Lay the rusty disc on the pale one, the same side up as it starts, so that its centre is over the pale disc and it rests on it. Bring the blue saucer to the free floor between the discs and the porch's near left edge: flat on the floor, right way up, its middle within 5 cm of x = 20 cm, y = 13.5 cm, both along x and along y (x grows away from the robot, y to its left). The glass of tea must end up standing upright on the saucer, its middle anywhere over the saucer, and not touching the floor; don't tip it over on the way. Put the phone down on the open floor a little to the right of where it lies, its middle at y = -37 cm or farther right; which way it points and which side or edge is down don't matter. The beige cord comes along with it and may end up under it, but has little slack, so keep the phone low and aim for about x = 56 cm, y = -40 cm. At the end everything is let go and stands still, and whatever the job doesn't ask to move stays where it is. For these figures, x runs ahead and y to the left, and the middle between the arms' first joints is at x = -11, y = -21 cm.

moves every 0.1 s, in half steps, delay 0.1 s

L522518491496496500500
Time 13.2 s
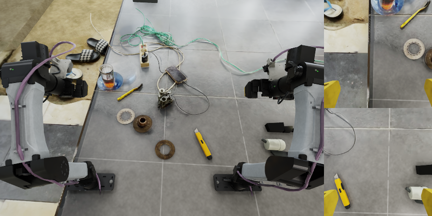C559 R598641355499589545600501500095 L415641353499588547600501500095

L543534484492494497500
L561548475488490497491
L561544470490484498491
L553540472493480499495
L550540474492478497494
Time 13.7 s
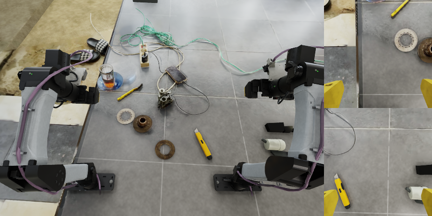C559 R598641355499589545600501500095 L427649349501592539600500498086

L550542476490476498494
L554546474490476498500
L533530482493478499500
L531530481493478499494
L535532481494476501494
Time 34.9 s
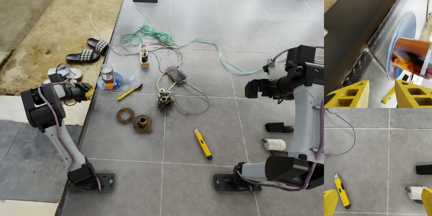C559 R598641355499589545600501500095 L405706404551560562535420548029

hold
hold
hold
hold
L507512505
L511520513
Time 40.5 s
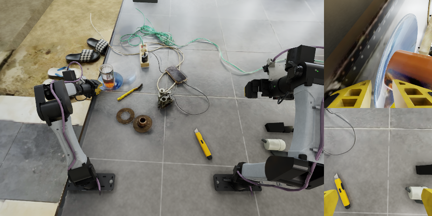C559 R598641355499589545600501500095 L414712416551559563535419547022

L504508498498500501492
L503506501
L502506499500500500494
L502504499500500500494
L502502499500500500495
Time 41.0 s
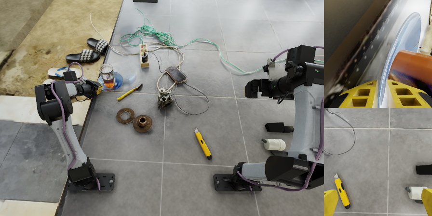C559 R598641355499589545600501500095 L414713416552558563535419547009

L499500498498500501495
L499502498498498501495
L497508495495496503500
L497510493495496503500
L495510494495496503500
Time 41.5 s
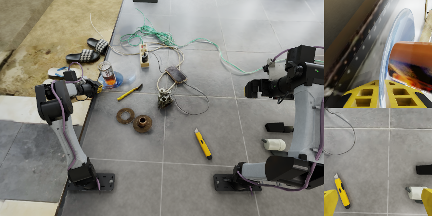C559 R598641355499589545600501500095 L415712417553556563535417544005

L491510478495496503506
L486510462495498503500
L480506450495498503500
L478504437492498502500
L472504425491498500500
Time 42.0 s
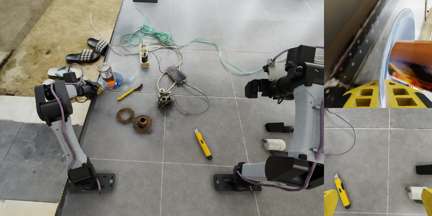C559 R598641355499589545600501500095 L415712414553556564536417543005

L466502416493500499500
L466500412
L467500409
L473498407
L477498407
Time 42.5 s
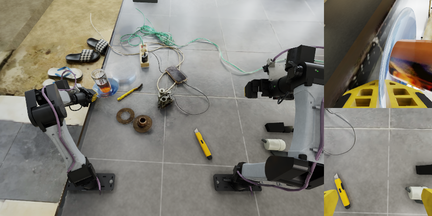C559 R598641355499589545600501500095 L409712401552557564536418544005

L483498406
L489498408
L495498407497504499500
L502498408
L507500408
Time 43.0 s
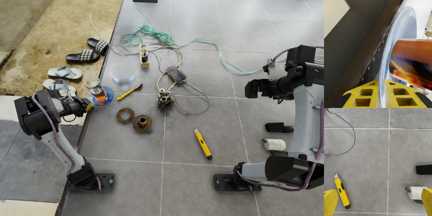C559 R598641355499589545600501500095 L406712385552557564535418545005

L511500408
L513500407497504499500
L514500409
L515500411
L514500420
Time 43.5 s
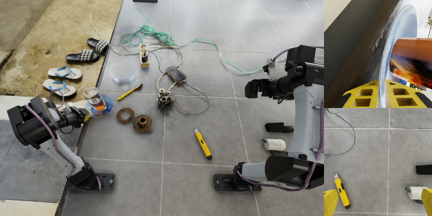C559 R598641355499589545600501500095 L407712369552557563536418544005

L513500436
L511500446497504499500
L510500453
L510500455
L509500460
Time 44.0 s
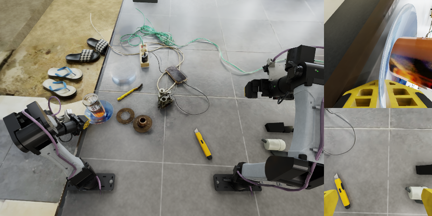C559 R598641355499589545600501500095 L409713360553556563536417543005

L509500464
L508500465
L508500465
L507500468
L506500471
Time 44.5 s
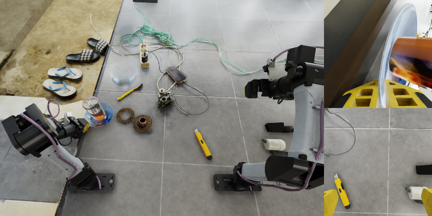C559 R598641355499589545600501500095 L410713356554556563536417543005

L505500473
L505498478
L504498480
L503498483
L503500483
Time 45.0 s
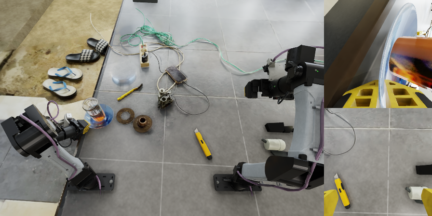C559 R598641355499589545600501500095 L410713354554556563536417543005

L504498485
L503500488
L501500493
hold
hold
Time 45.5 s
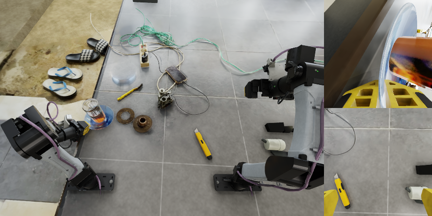C559 R598641355499589545600501500095 L411712352554557562535418544005

hold
hold
L498500501501502502514
L498500501501502502505
L498496505
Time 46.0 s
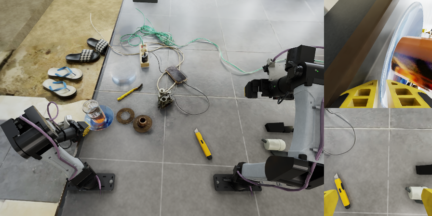C559 R598641355499589545600501500095 L410713351554558561536419546011

L498498505
L497496508
L497496508
L497496508
L497494508
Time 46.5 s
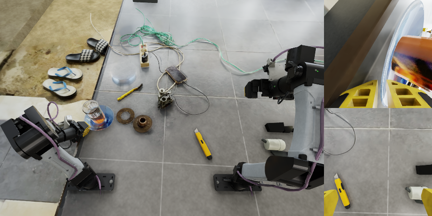C559 R598641355499589545600501500095 L410713351554559560537419546009

L496492506
L495486503504500500505
L490482498503500501505
L485476492503500501508
L480474487503500501506
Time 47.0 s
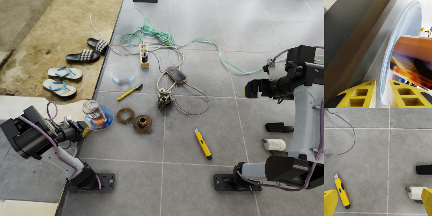C559 R598641355499589545600501500095 L410713351554558560536419546014

L476464478504500503508
L474456473505502502506
L467446465506502504522
L465440459506504504519
L470438457506506504528
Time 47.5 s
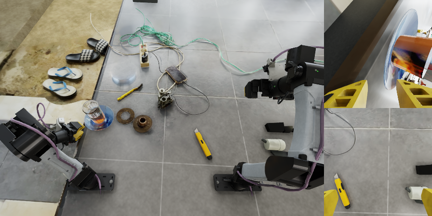C559 R598641355499589545600501500095 L403709345553559561535419548037

L476440456505506502519
L489450463504508500510
L496458473504508498500
L504468485504506498500
L508478494
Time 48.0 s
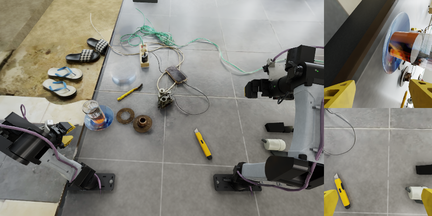C559 R598641355499589545600501500095 L397702339553559561537419546060

L508484498
L504484500
L503486501
L501486502
L499486503
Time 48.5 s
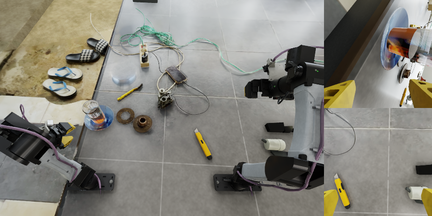C559 R598641355499589545600501500095 L398701338555558560536419546060

L497488504
L497488504
L495490504
L498494505
L500496504
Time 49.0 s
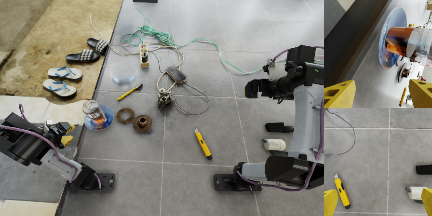C559 R598641355499589545600501500095 L398699338554558560537419545060

L500498504
hold
hold
hold
hold
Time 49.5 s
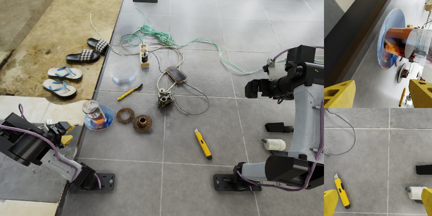C559 R598641355499589545600501500095 L398699338554558561536418545060

hold
R483514519503496501500
R468526540505492502500
R455540558507488501500
R452540570510488502500
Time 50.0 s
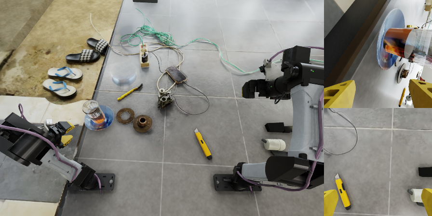C559 R595644357497589545600501504095 L398699338554557561536418545060

R455536573512490501500
R457536576514492502500
R455536577516492501500
R452536581516490501500
R452536583517490503500
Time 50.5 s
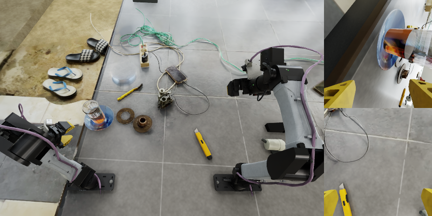C559 R585653368491588547599503514095 L398699338554558562536418545060

R452538583515490504500
R450538580515490504500
R446536582515488504500
R444536581515488504500
R443538579516486506500
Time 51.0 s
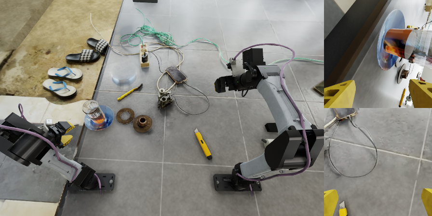C559 R576662381486585551597502522095 L398699338554558562536418545060

R442538577516486506500
R440540578516486506500
R438536579516484506500
R437538577516484506500
R437534577516484506500
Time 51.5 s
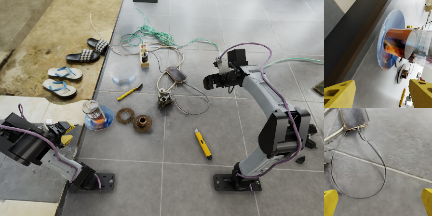C559 R566671394481582554595503530095 L398699338554558562536418545060

R436530578519482506500
R433524581521482506500
R432518584521482506500
R432514584522480505500
R434516583521480506500
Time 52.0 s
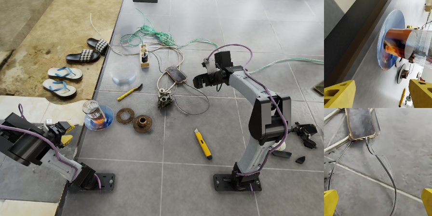C559 R556682406475580555592503538095 L398699338554558562536418545060

R435520581521480506500
R432524580519480506500
R430526576519480506500
R430526576519480506500
R431524573518480505500
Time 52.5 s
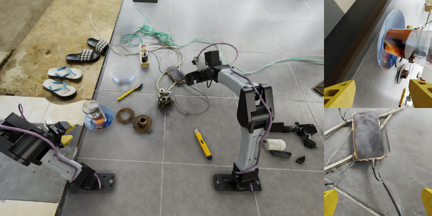C559 R546690420467576557588502547095 L398699338554558562536418545060

R433526572516482506500
R432530571516484506500
R440528560513486505500
R444530554511488504500
R449528547508490503500
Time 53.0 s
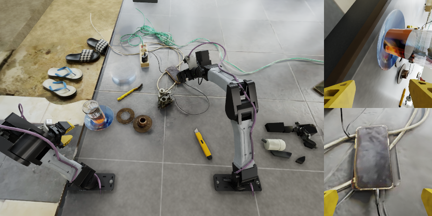C559 R536698432462572558584501554095 L398699338554558562536418545060

R454524542508492503500
R462520527505494502500
R468522520503494501500
R471520518
R473520518
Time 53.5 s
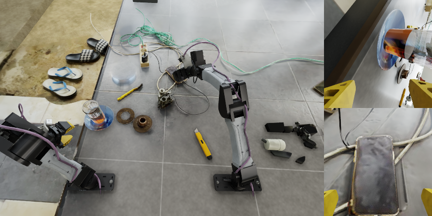C559 R531702439460569560583500556095 L398699338554558562536418545060

R475524512
R478526509
R480522505
R480522505
R479522508
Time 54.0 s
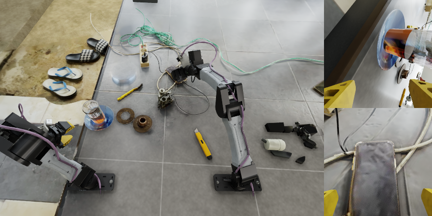C559 R528704442459569560583500556095 L398699338554558562536418545060

R479522508
R483522502
R486520498
R488514499
R488514499
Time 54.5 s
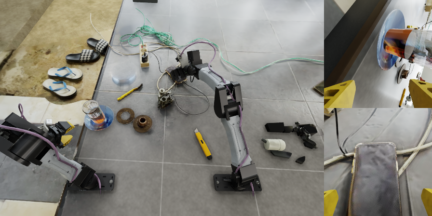C559 R527705443459569560582500557095 L398699338554558562536418545060

R488514499
R490514498
R493510499
hold
R500496504
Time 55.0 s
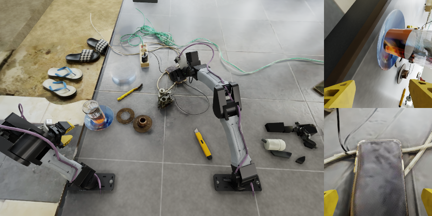C559 R526707443458570559582500558095 L398699338554558562536418545060

R502494504
R501496502
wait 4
R498510501
R497518504500504500500
R492530506
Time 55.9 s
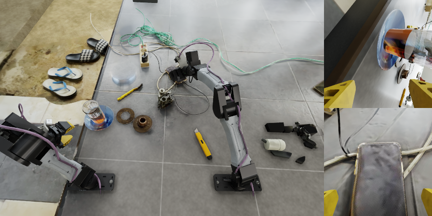C559 R526707443458569559582500558095 L398699338554558562536418545060

R488534508
R488526508
R488514512
R490500516506504504500
R489496519508504503500
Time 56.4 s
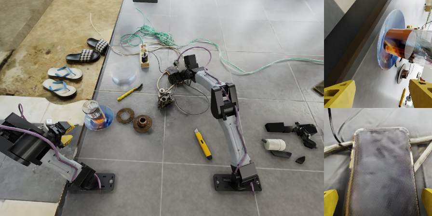C559 R525714443460572557582500557095 L398699338554558562536418545060

R490496516506504504500
R489502514506502504500
R491506513504502505500
R492502511504502505500
R491504509
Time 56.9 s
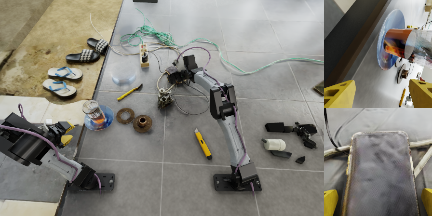C559 R524715444460570559583500556095 L398699338554558562536418545060

R493506508
R492506506
R494506505
R495506503
R495506503
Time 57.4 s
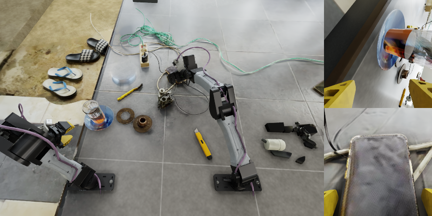C559 R524715445460569560583500556095 L398699338554558562536418545060

R495506503
R496506500
R497506499
R499506498
R499506498
R498506496
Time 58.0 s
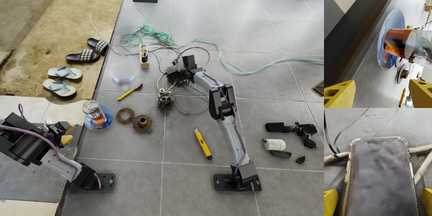C559 R523715446460568561583500555095 L398699338554558562536418545060

R500506496
R500506496
R500506496
R500506496499500498491
R500506496499500498491
R500506496499500498482
R500506496497500499482
R502506495497500499482
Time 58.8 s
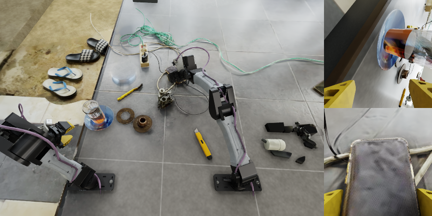C559 R523715446460568562583500555079 L398699338554558562536418545060

R502506495497500499482
R502506495496500497491
R503506496497500499491
R503494496497500499491
R505484496
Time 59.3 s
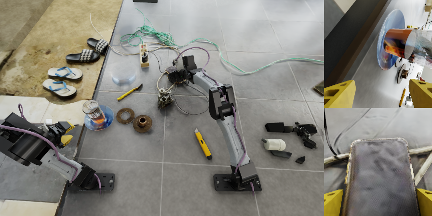C559 R523715446460568562583500555078 L398699338554558562536418545060

R512474497497498499490
R520464499
R541460502497494499490
R559456507497490499490
R581458512497486499490
R603458519497488499490
R617460526499488498490
R619460531504488498490
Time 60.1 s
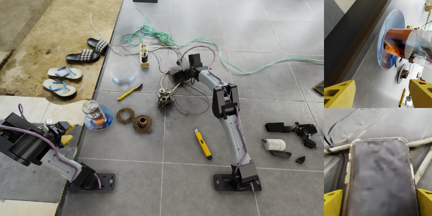C559 R531715446455570556579502561078 L398699338554558562536418545060

R608462534507486501490
R586464532510484502490
R561464524510484502490
R548468517510486502490
R545470516510488502490
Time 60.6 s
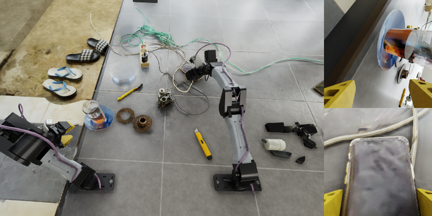C559 R548715450452571552575503566078 L398699338554558562536418545060

R545474516508492503490
R546480518507496501490
R542486513507498501490
R537490511
R534496510
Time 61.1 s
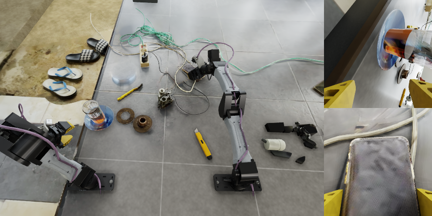C559 R551715451449570550571502570078 L398699338554558562536418545060

R534502510
R534504510
R534506510
R533508508
R533508508
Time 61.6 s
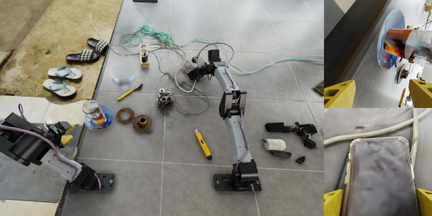C559 R551715452448569551571501571078 L398699338554558562536418545060

R534508506
R534506506
R534508506
R533508504
R533508504
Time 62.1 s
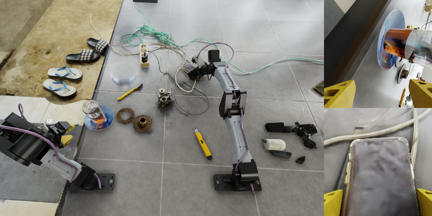C559 R551715452448568551571500571078 L398699338554558562536418545060

R531508505
R530506503497506499490
R525506501496506497490
R513506500496504497490
R504506498
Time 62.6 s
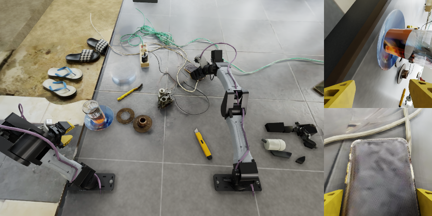C559 R555715453447567552571500571078 L398699338554558562536418545060

R499506498
R499506498
R499506498
R501506497
R499506498
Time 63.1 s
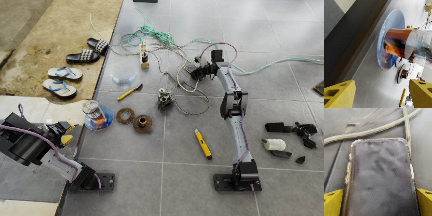C559 R555715453448567552571501571078 L398699338554558562536418545060

R499506498
R501506497
R499506498
R499506498
R501506497497502499518
R500504496497502499518
R498506496498500501513
R496504495
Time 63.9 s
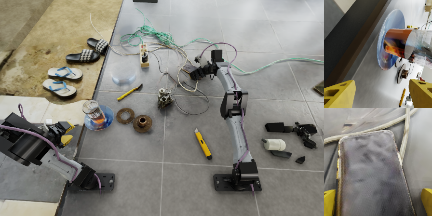C559 R555715454449568553572500569094 L398699338554558562536418545060

R496502495
R496504495
R498488492
R503476488
R512452479
R520428473
